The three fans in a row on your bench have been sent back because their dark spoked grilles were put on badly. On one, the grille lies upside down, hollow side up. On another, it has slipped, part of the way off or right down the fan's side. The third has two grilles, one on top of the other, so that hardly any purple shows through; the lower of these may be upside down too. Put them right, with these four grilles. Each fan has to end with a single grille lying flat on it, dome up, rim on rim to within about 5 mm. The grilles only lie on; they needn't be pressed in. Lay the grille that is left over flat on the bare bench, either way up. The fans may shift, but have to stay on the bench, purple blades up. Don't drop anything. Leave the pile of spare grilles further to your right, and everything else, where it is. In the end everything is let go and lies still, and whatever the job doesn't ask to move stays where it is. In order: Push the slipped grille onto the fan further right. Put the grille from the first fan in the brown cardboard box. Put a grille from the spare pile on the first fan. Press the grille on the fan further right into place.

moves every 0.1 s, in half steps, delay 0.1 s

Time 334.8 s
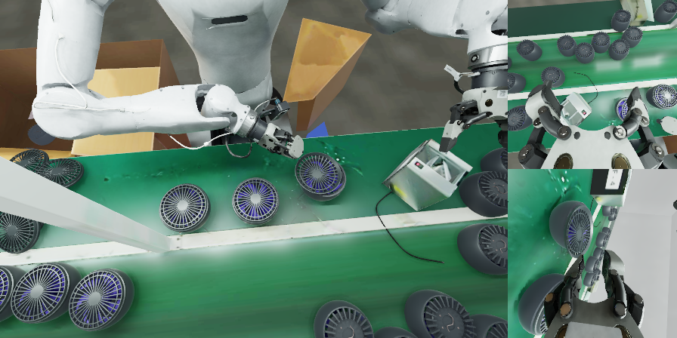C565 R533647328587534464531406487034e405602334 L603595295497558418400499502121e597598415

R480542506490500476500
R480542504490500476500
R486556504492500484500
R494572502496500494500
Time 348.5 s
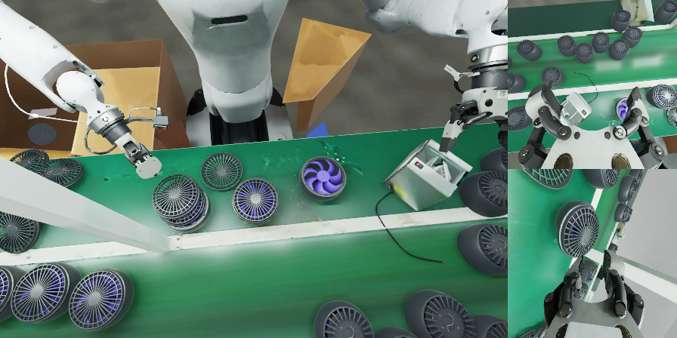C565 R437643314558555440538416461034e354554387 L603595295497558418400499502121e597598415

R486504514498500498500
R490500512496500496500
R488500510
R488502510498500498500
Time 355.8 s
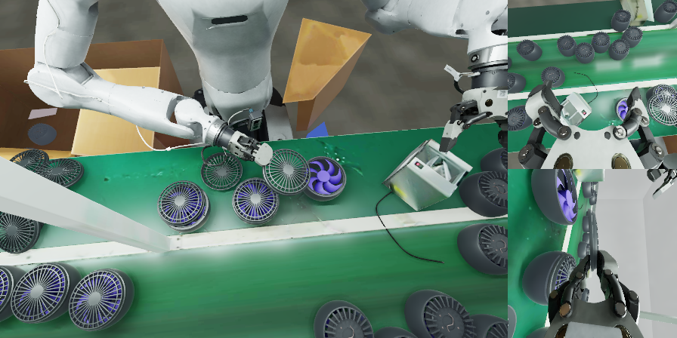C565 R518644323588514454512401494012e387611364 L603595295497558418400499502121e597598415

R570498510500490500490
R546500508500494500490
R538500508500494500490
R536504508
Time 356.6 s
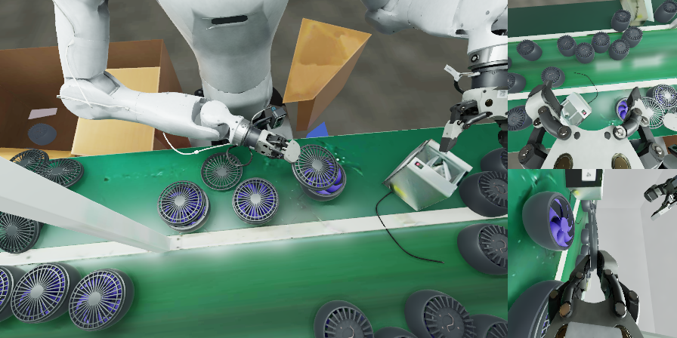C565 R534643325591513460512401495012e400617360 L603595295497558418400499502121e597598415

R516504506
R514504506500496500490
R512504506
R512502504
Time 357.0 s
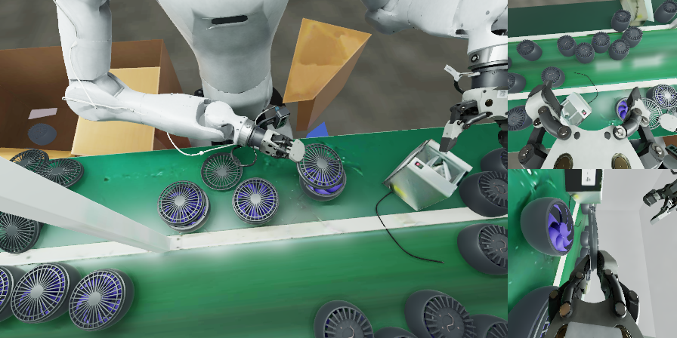C565 R536643325591513461512401496012e402618360 L603595295497558418400499502121e597598415

R512502506
R508504506
R504504504e502496490
R502504504e500496490
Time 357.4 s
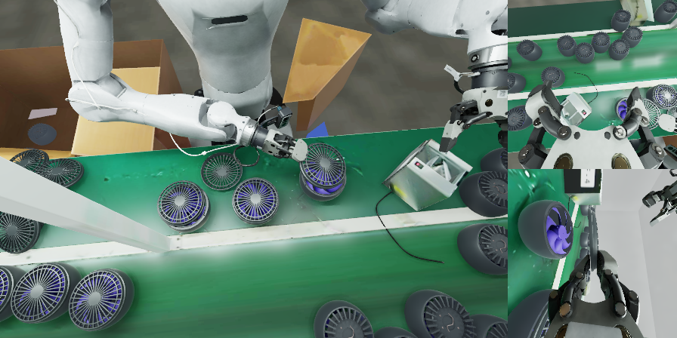C565 R538643325591512461512401496012e403618359 L603595295497558418400499502121e597598415

hold
hold
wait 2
R500532506502498502490
R502560508
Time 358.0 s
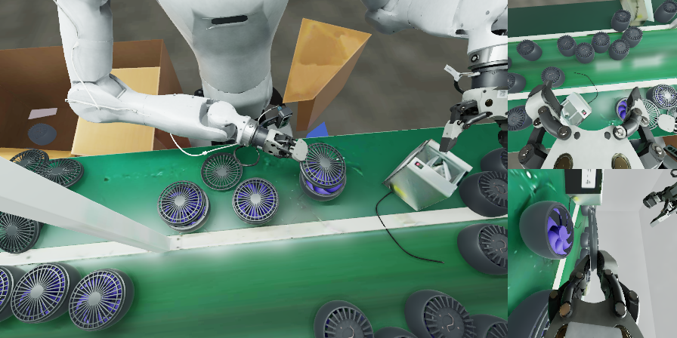C565 R538645326592513462512401496012e404618359 L603595295497558418400499502121e597598415

R502572510
R502550508
R502532504
R502512502
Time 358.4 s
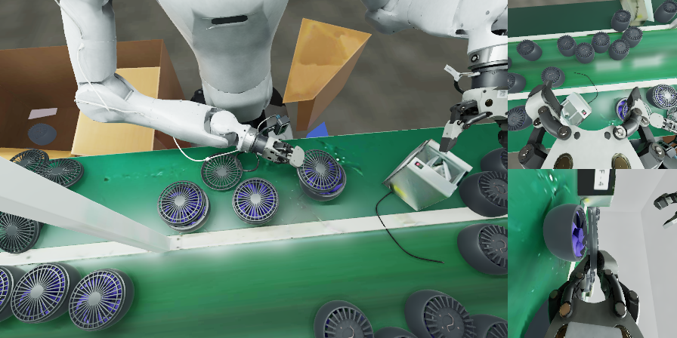C565 R538656327592514462513401495012e406619360 L603595295497558418400499502121e597598415

R500504502
R500514504500500500524
R500526504500500500524
R498534504500498500519
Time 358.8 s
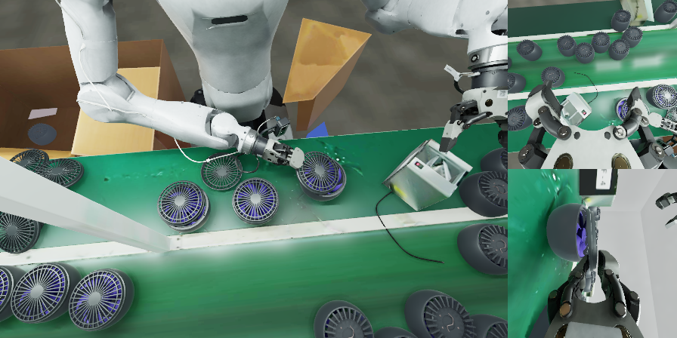C565 R538658327592513462513401495024e407620360 L603595295497558418400499502121e597598415

R498534502
R500522502
R502508504
R480498512e480492494
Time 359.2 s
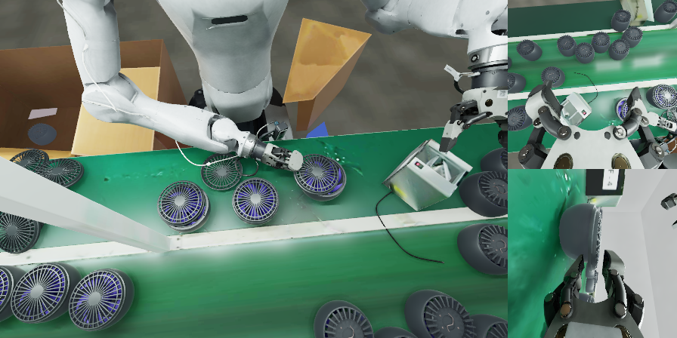C565 R538663327592513463513401495035e407620361 L603595295497558418400499502121e597598415

R456498520e456486498
R458468516
R472436508
R488408504
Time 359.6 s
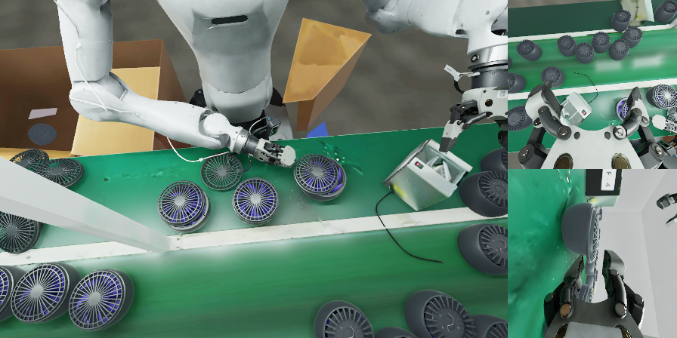C565 R532657331592514463513401495035e401618360 L603595295497558418400499502121e597598415

R490400498
R494436498
R496476496
R498502496
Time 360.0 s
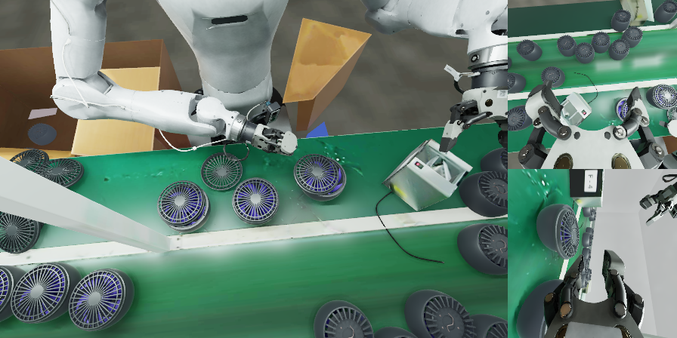C565 R531644331592513463512401495035e396615359 L603595295497558418400499502121e597598415

hold
hold
R498526484500490502500
R498552472500478502500
R494554466498480502500
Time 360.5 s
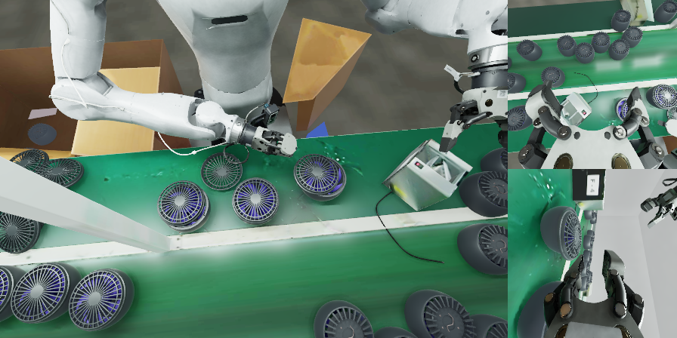C565 R531649329595514471513401496035e397615357 L603595295497558418400499502121e597598415

R500552474498488502500
R508556484498492500500
R520538490
R528516494
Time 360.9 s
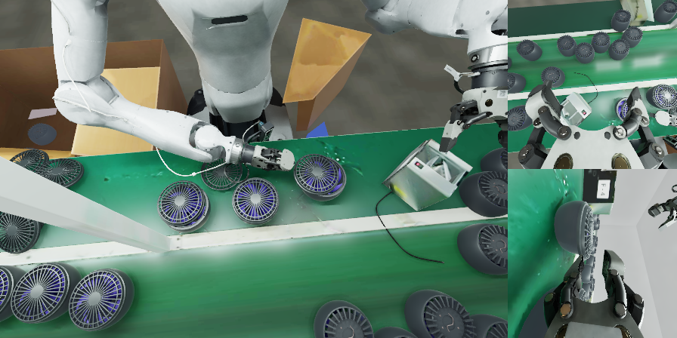C565 R531658325596514477514401498035e400615354 L603595295497558418400499502121e597598415

R536498498
R536500496
R526498496
R516498496
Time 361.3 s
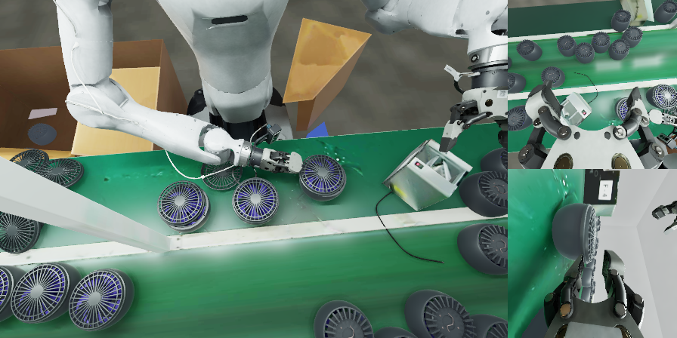C565 R538659324596514477513401498035e406616353 L603595295497558418400499502121e597598415

R506500498
hold
R482466504
R464430508
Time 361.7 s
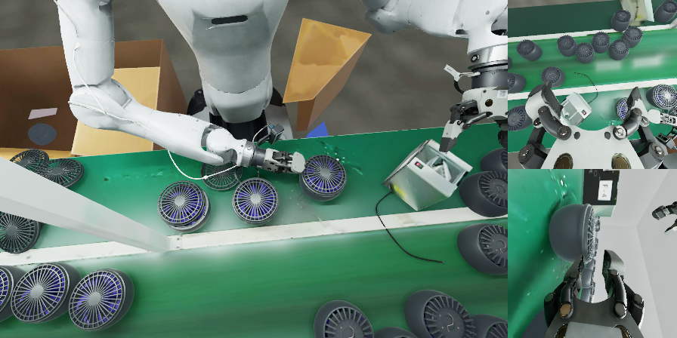C565 R538657325596514478514401497035e404615352 L603595295497558418400499502121e597598415

R460404504
R466402504
R482438502e468488508
R494478500e490500510
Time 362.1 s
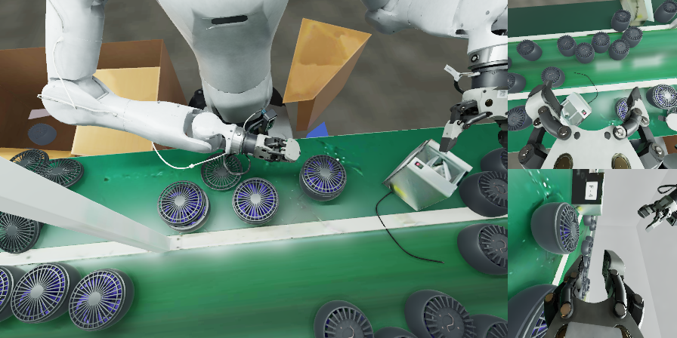C565 R532641325596514478514401498035e396611352 L603595295497558418400499502121e597598415

hold
hold
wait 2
R482506476504500512500
R464512452506498524500
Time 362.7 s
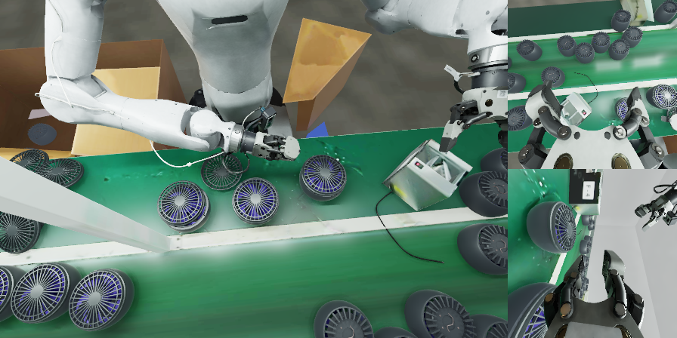C565 R531641325596516478515401497035e394611352 L603595295497558418400499502121e597598415

R466504448502500520500
R468504448502500520500
R464510446504498526500
R468502446502500520500
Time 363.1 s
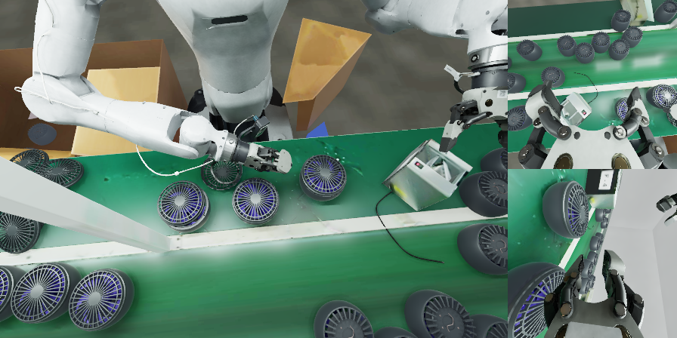C565 R523645314591536481535407492035e390605347 L603595295497558418400499502121e597598415

R468502448502500520500
R464510446504498526500
R468504446502500520500
R468504446502500520500
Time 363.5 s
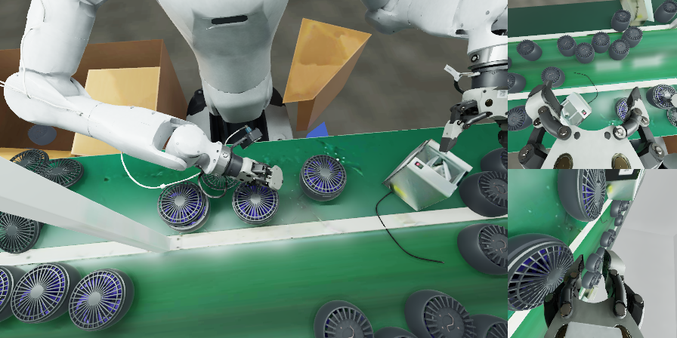C565 R517646306586549482548413490035e389601343 L603595295497558418400499502121e597598415

R462510444504498526500
R470504446502500520500
R472502446502500520500
R470508452504498522500
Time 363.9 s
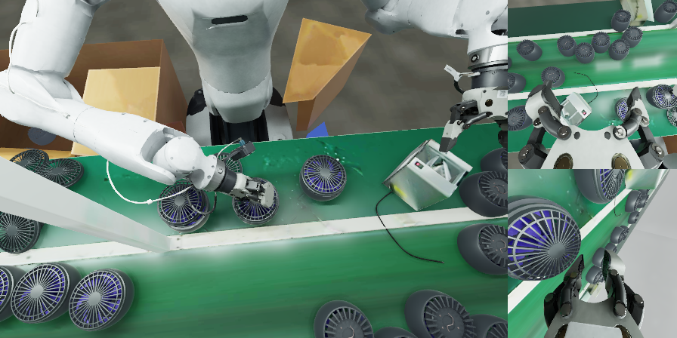C565 R509649295575564486563424488035e390595337 L603595295497558418400499502121e597598415

R472504450502498520500
R486504472502500512500
R488502476500500510500
R486506480502498512500
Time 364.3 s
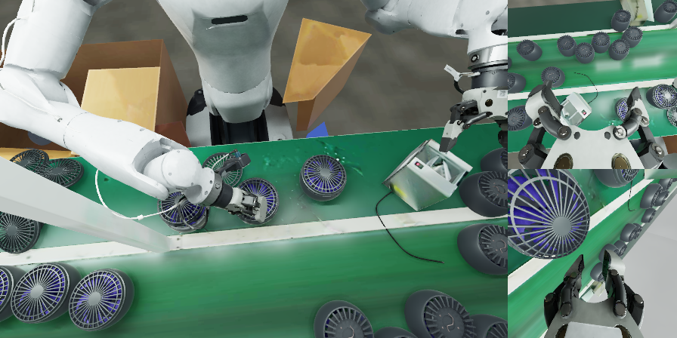C565 R505650289568572487571431487035e392592332 L603595295497558418400499502121e597598415

R486504476502500510500
R490504480502500508500
R492504486502500508500
R494502488500500506500
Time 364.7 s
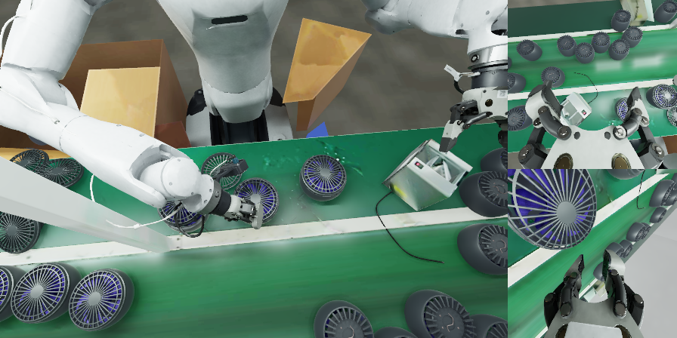C565 R502651284563577489576436486035e394590330 L603595295497558418400499502121e597598415

R496502490500498504500
R494504490500498504500
R494502490500500506500
R494502492e504480486
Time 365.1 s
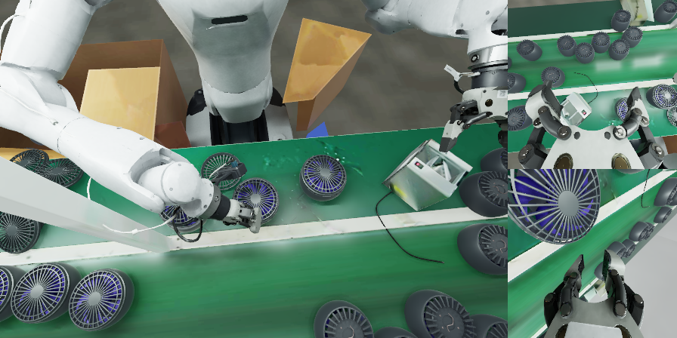C565 R501651283561579489577438486035e395588329 L603595295497558418400499502121e597598415

R498502494e502480486
R496502494
hold
hold
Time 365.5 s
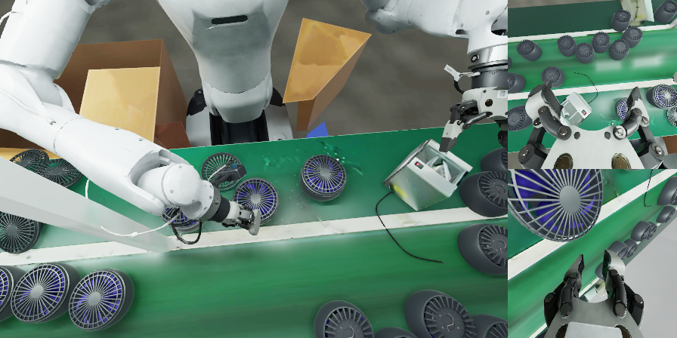C565 R501652282560579489578439486035e395586327 L603595295497558418400499502121e597598415

hold
R498520500
R498538500
R496534502
R498528504
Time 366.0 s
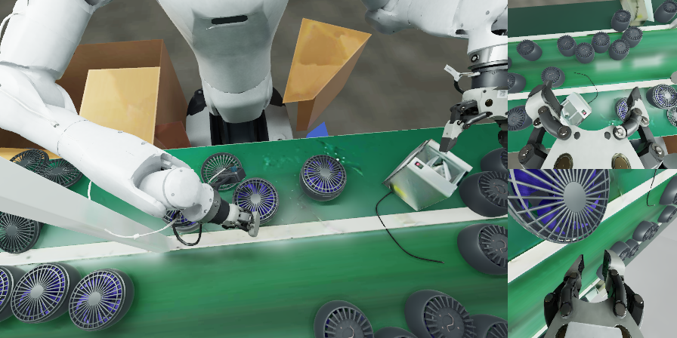C565 R500657282560579489578439486035e396587327 L603595295497558418400499502121e597598415

R500526502
R500530504
R500524504
R500514502
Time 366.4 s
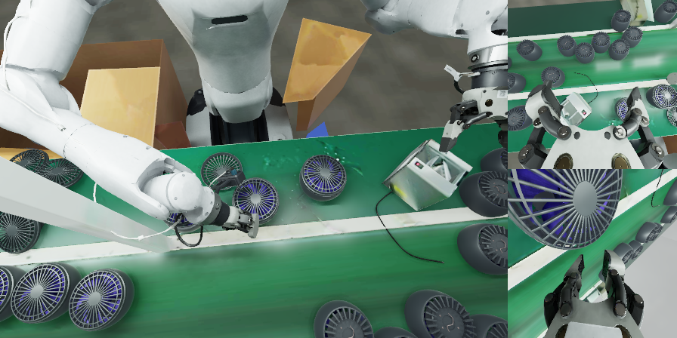C565 R500661282560579489578439486035e396588328 L603595295497558418400499502121e597598415

R502506506e502496496
R504502512
R504498512
R504500512
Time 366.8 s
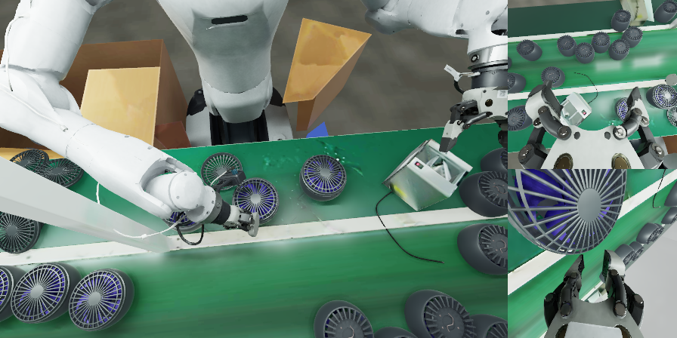C565 R500662283560579489578439486035e396588328 L603595295497558418400499502121e597598415

R502502512
R504502514
R502500508
R502502508
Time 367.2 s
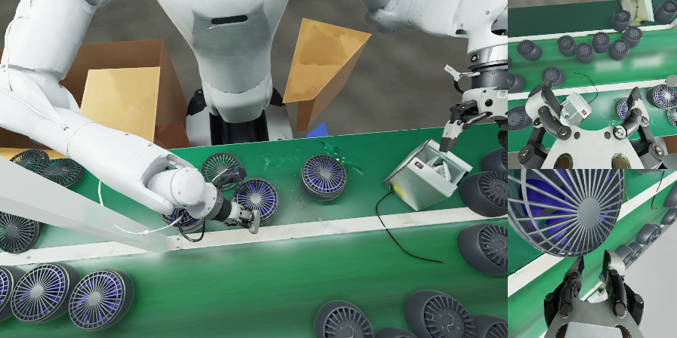C565 R501662284560579488578439486035e396588328 L603595295497558418400499502121e597598415

R500502504
R500502504
R500502504
R500502504
R500502504
R500502504
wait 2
R500502504502498502500
R500502506
hold
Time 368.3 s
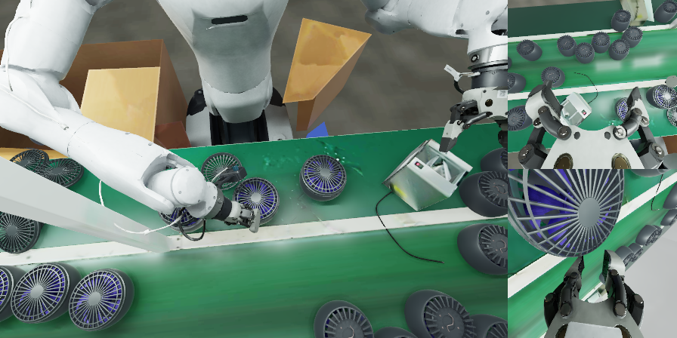C565 R501662285560580489578439486035e396588328 L603595295497558418400499502121e597598415

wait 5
R498498492
R496496482
R494462480
R496422478
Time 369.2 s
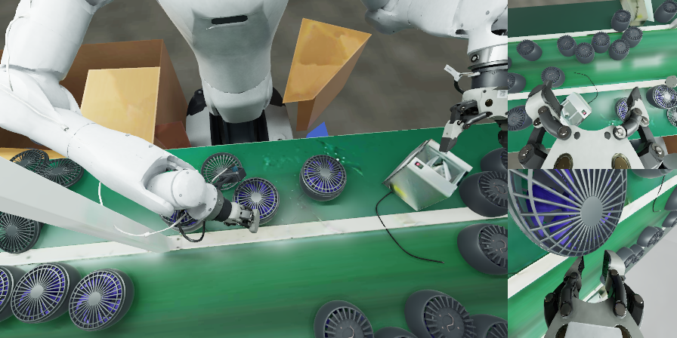C565 R500662285559581492579441486035e395588328 L603595295497558418400499502121e597598415

R476430492490510488500
R452460508486518480500
R444492520492516486500
R444490520490516486500
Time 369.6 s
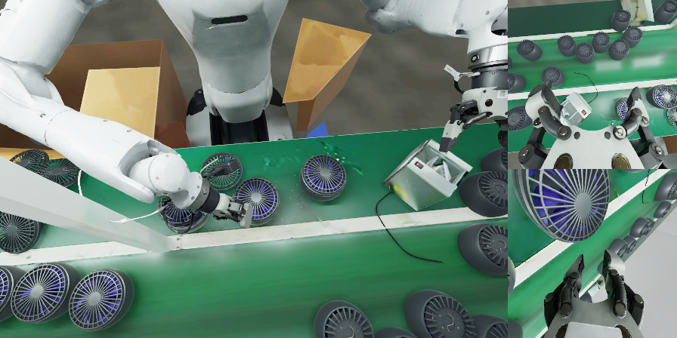C565 R493653287564575483573434483035e385586335 L603595295497558418400499502121e597598415

R442482522488518480500
R446490520492516484500
R442490520490516486500
R438484522486518482500
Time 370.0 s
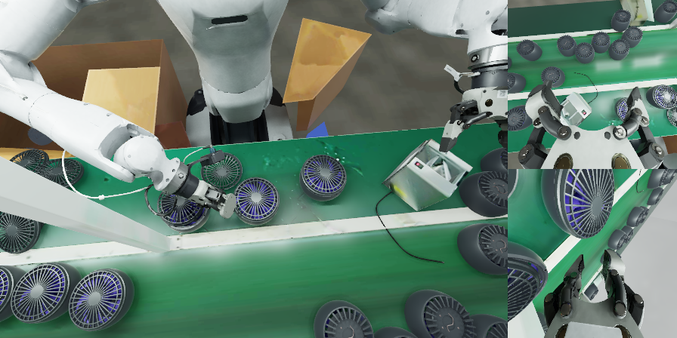C565 R484650292570565471562424481035e373584347 L603595295497558418400499502121e597598415

R442492520490516486500
R442492520492516488500
R438486524488518484500
R444494522490516486500
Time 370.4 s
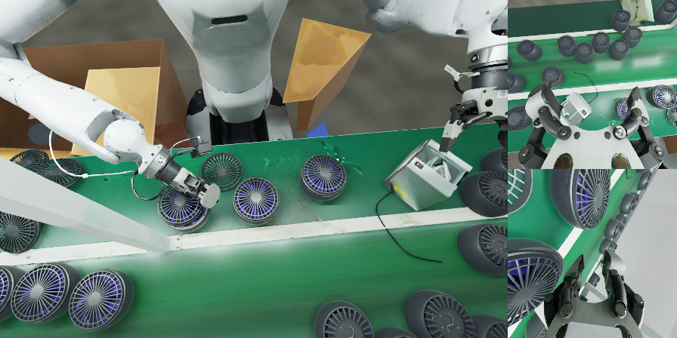C565 R473648298574553458550415481035e364580358 L603595295497558418400499502121e597598415

R442498524492516486500
R436490526490518484500
R442496524492514488500
R444494524492514488500
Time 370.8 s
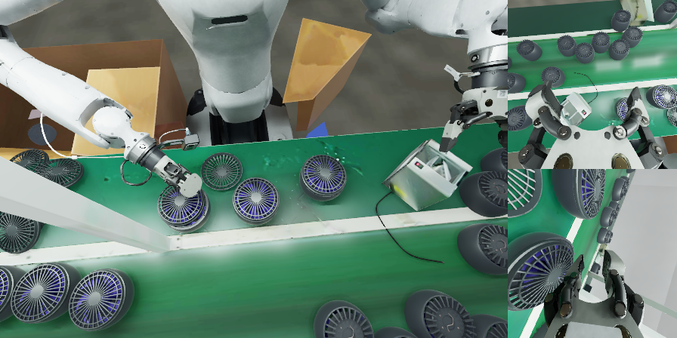C565 R464647303574543449540410481035e359574366 L603595295497558418400499502121e597598415

R438488524488518484500
R444494522492516488500
R444498524492516488500
R444490522488516486500
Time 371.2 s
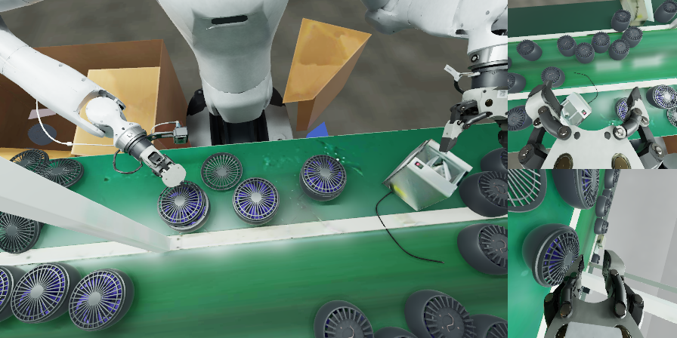C565 R454645308572532438527405483035e357569371 L603595295497558418400499502121e597598415

R446498524492514488500
R468498510496508494500
R474498508496506496500
R472490506494508492500
